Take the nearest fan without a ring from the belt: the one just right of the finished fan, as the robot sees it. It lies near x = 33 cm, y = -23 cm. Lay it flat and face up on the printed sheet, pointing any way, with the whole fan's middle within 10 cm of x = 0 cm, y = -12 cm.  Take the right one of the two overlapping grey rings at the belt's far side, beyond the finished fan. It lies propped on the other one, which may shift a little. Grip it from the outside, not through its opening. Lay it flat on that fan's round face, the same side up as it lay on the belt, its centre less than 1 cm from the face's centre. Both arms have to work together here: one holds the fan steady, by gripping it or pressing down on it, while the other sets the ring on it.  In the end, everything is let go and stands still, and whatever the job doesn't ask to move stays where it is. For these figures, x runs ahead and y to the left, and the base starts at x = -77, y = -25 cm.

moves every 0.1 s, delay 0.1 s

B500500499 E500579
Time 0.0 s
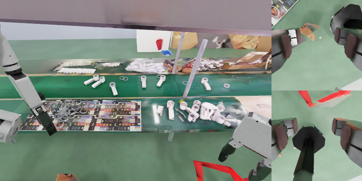C539 R610662310498600494570497429101e665607291 L392635343504599489577490437102e363592316 E500541

E500579
E500531
hold
hold
B505500498
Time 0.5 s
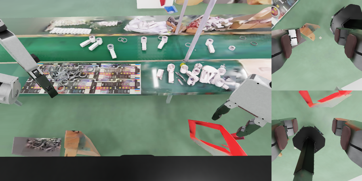C555 R610657308498600494570497429101e665603289 L392631340504599489577490437102e363587313 E500555

B510500497
B515500496
B518500496
B519500496
B519500495
B519500495
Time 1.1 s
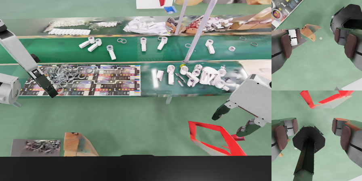C555 R610657308498600494570497429101e665603289 L392631340504599489577490437102e363587313 E500555

B519500495
B519501495
B519501495
B519500495
B519500495
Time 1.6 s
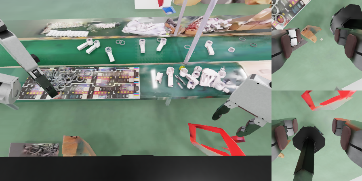C555 R610657308498600494570497429101e665603289 L392631340504599489577490437102e363587313 E500555

B519500495
B519500495
B519500495
B520500495
B520500495
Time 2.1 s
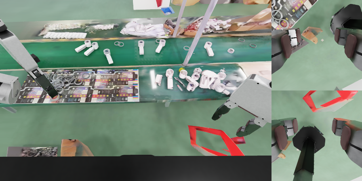C555 R610657308498600494570497429101e665603289 L392631340504599489577490437102e363587313 E500555

B520500495
B519500495
B519500495
B519500495
B519500495
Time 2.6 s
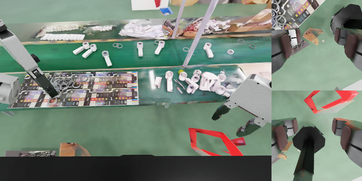C555 R610657308498600494570497429101e665603289 L392631340504599489577490437102e363587313 E500555

B519500495
B519499495
B519499495
B519499495
B520499495
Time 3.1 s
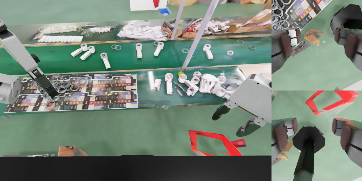C555 R610657308498600494570497429101e665603289 L392631340504599489577490437102e363587313 E500555

B520499495
B520499495
B519499495
B519499495
B519499495
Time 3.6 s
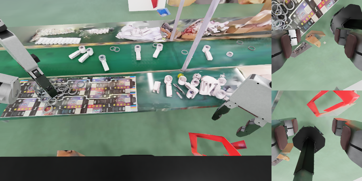C555 R610657308498600494570497429101e665603289 L392631340504599489577490437102e363587313 E500555

B519499495
B519499495
B519499495
B519499495
B519499495
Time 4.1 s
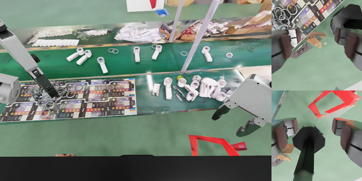C555 R610657308498600494570497429101e665603289 L392631340504599489577490437102e363587313 E500555

B520499495
B520499495
B520499495
B519499495
B519499495
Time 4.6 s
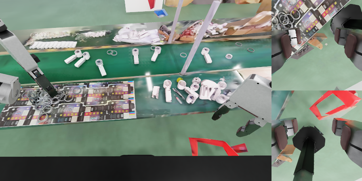C555 R610657308498600494570497429101e665603289 L392631340504599489577490437102e363587313 E500555

B519499495
B519498495
B519498495
B519499495
B519499495
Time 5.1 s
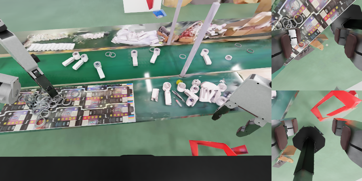C555 R610657308498600494570497429101e665603289 L392631340504599489577490437102e363587313 E500555

B520499495
B520499495
B520499495
B519499495
B519499495
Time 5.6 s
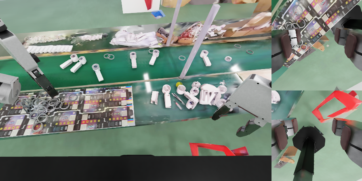C555 R610657308498600494570497429101e665603289 L392631340504599489577490437102e363587313 E500555

B519499495
B519499495
B520499495
B520499495
B520499495
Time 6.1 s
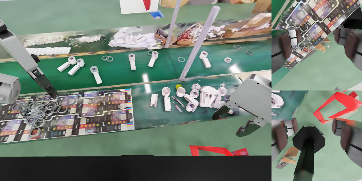C555 R610657308498600494570497429101e665603289 L392631340504599489577490437102e363587313 E500555

B519501495
B518503495
B517506495
B516507496
B516509496
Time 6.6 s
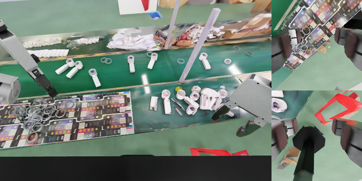C555 R610657308498600494570497429101e665603289 L392631340504599489577490437102e363587313 E500555

B516510495
B517510495
B517511495
B517511495
B516511496
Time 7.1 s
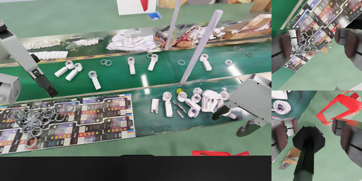C555 R610657308498600494570497429101e665603289 L392631340504599489577490437102e363587313 E500555

B516510496
B516510495
B516510495
B516510495
B517511495
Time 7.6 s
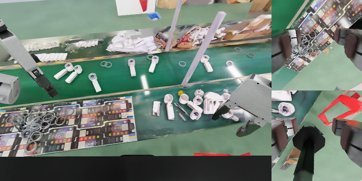C555 R610657308498600494570497429101e665603289 L392631340504599489577490437102e363587313 E500555

B517511495
B517511496
B516510496
B516510496
B516510495
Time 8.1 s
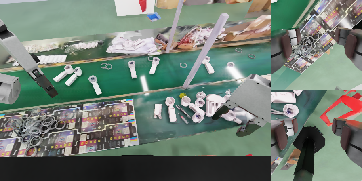C555 R610657308498600494570497429101e665603289 L392631340504599489577490437102e363587313 E500555

B516510495
B517511495
B517511495
B517511495
B517511496
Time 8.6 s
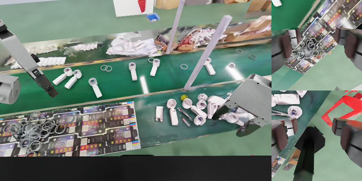C555 R610657308498600494570497429101e665603289 L392631340504599489577490437102e363587313 E500555

B516510496
B516510495
B516510495
B516510495
B516511495
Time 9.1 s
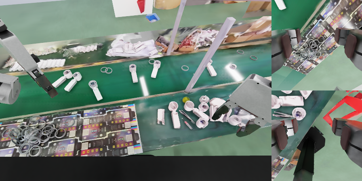C555 R610657308498600494570497429101e665603289 L392631340504599489577490437102e363587313 E500555

B516511495
B517511495
B517511496
B517510496
B516510496
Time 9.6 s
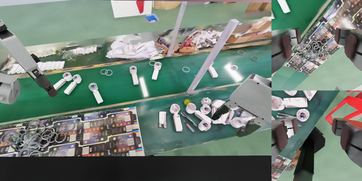C555 R610657308498600494570497429101e665603289 L392631340504599489577490437102e363587313 E500555

B516510495
B516510495
B516511495
B516511495
B516511495
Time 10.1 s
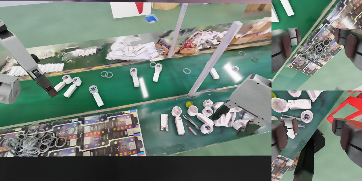C555 R610657308498600494570497429101e665603289 L392631340504599489577490437102e363587313 E500555

B512508497
B508505498
B504503499
hold
hold
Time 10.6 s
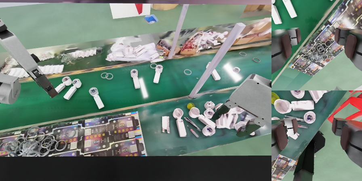C555 R610657308498600494570497429101e664603289 L392631340504599489577490437102e363587313 E500555

hold
R493501506500499501500e497501503
R475506523502497503500e488503511
R452513544504493506500e476506520
R433519562506489507500e463508527
R419524576508487507500e451509532
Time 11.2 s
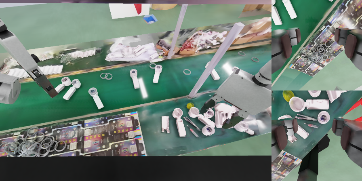C555 R594661322492600498575505434101e656604295 L392631340504599489577490437102e363587313 E500555

R408528585511484505500e441507534
R404531589514481501500e433504533
R403531588516478498500e426501529
R405527583518476495500e425499522
R410521576520476491500e425495516
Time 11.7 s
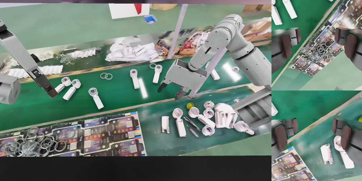C555 R544677370485597520593521469101e624607310 L392631340504599489577490437102e363587313 E500555

R416514565521476489500e429493509
R425505554520476489500e438493503
R437499542517479489500e448492500
R453495529513485492500e461492498
R473495516507491495500e478495498
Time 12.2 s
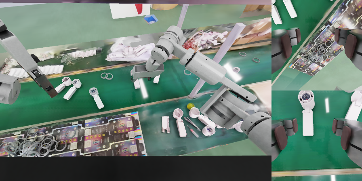C555 R505681400488586549599505516101e592604314 L392631340504599489577490437102e363587313 E500555

R490499504502497498500e490498499
hold
hold
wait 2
R499505501500500500492
R498511503500500500492
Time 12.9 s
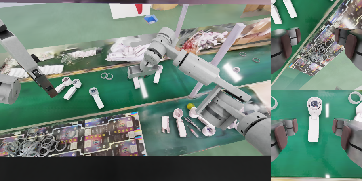C555 R500681403488585552598501521096e586603313 L392631340504599489577490437102e363587313 E500555

R498514502
R498510501e501492504
R498510501500501500493e500490505
R500511504501501499494
R499513503
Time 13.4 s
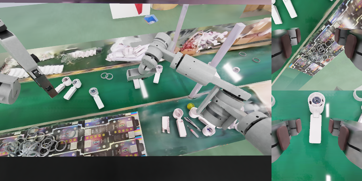C555 R499687404488584552598501520084e586602314 L392631340504599489577490437102e363587313 E500555

R498510501
R498509503500500500487
R499511506500500500485e497495502
R499512507e496494502
R501510507
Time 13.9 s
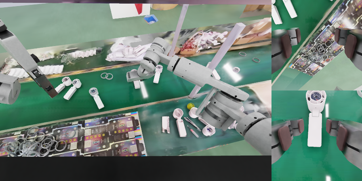C555 R498694407488584552598501520070e584602313 L392631340504599489577490437102e363587313 E500555

R500509506500500500494
R499509505
R499506503
R499504502
R500502501500500500460
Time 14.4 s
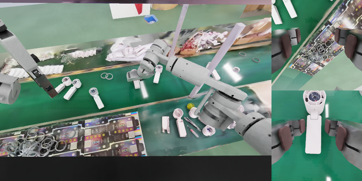C555 R498697410488584553598501520063e582602313 L392631340504599489577490437102e363587313 E500555

R500500500500500500460
R500500499500500500474
R500500499500500500491
Re499495502
Re499494502
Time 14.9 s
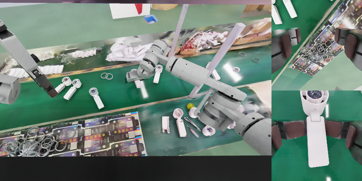C555 R497698410488584553598501520005e582602313 L392631340504599489577490437102e363587313 E500555

hold
hold
hold
hold
R500492499
R500485497
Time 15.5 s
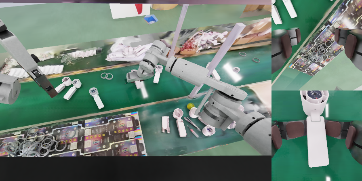C555 R498697409489584553598501520006e582601313 L392631340504599489577490437102e363587313 E500555

R501473496
R502462494
R501456493
R501454492
R500472496e500495502
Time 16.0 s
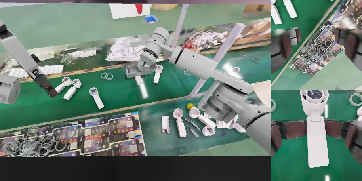C555 R499680406489584553598500520006e585595316 L392631340504599489577490437102e363587313 E500555

R500492501e497502498
R499501499
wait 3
B500501494
B499501488
B499501484
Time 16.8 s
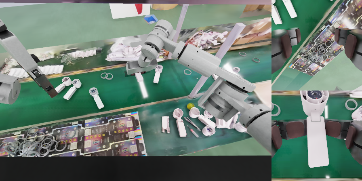C555 R499675406489584553598501520006e586594317 L392631340504599489577490437102e363587313 E500555

B498501480
B498501479
B497501478
B497501478
B497501477
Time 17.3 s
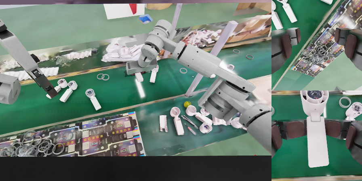C555 R499675406489584553598501520006e586594317 L392631340504599489577490437102e363587313 E500555

B497501477
B497501477
B497501477
B497501477
B497501477
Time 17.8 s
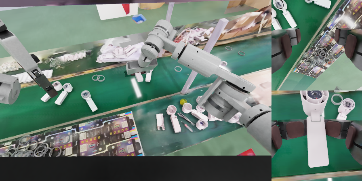C555 R499675406489584553598501520006e586594317 L392631340504599489577490437102e363587313 E500555

B497501477
B497501477
B497501477
B497500477
B497500477
